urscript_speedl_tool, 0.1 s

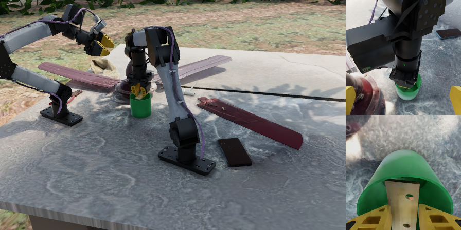R -143 620 1334, 0 100 -1, 95 -1 -31, 22. L -262 422 1350, 91 42 -4, -4 -1 -100, 93. Camera 711, 0 48 88, 100 1 0

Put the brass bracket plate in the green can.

speedl(in_tool([0.000, 0.000, 0.000, -0.01, 0.01, 0.02]), a=5) # right
rq_move(255) # right
speedl(in_tool([0.000, 0.000, 0.000, 0.00, 0.00, 0.00]), a=5) # left
rq_move(0) # left
